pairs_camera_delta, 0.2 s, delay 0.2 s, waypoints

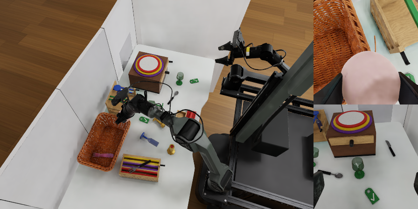R 337 -273 1131, -87 -1 50, 32 -78 54, 100. L -166 53 1075, -35 28 89, 61 -65 45, 57. Camera 1107, 0 -52 -85

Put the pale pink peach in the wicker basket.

R: position x=+0 y=+0 z=+0 | L: position x=-34 y=+24 z=-11 rotation rx=+1.5 ry=-5.3 rz=-5.0 grip=-11
